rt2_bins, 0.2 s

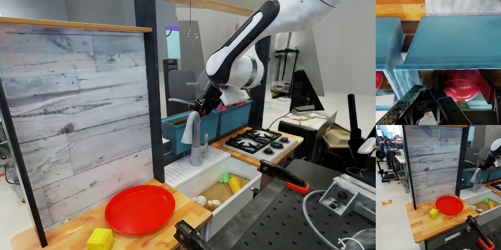R 749 -324 150, 49 2 -87, -3 100 0, 51. Camera 167 304 416, 68 -65 -34, -69 -73 0

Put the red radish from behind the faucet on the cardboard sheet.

0 120 132 159 128 128 128 224
